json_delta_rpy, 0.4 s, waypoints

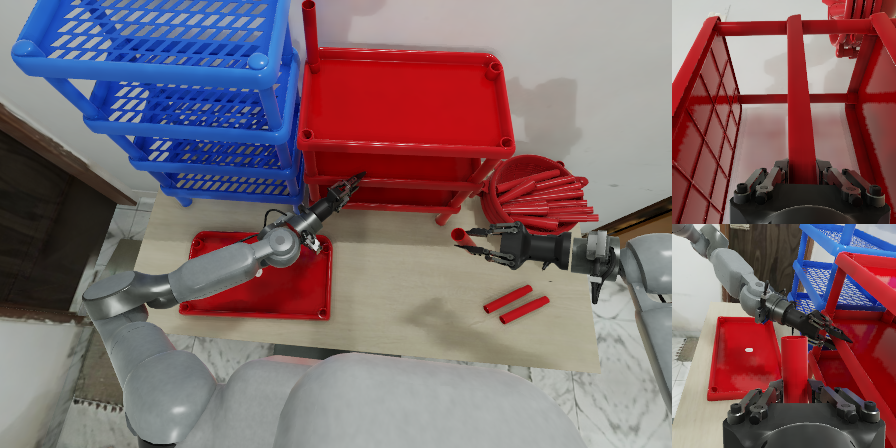R 351 -230 411, 19 83 -53, 98 -12 17, 27. L 539 -16 295, 74 -67 -3, -2 2 -100, 29. Camera 121 11 1079, 33 3 -94, 10 -99 0

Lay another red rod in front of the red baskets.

{"right": {"position": {"x": -17.4, "y": -88.7, "z": -129.8}, "rotation": {"roll": -22.4, "pitch": 1.4, "yaw": 10.1}, "grip": 0.00}, "left": {"position": {"x": -1.0, "y": 3.1, "z": -13.6}, "rotation": {"roll": 1.0, "pitch": 1.3, "yaw": 0.2}, "grip": 0.00}}
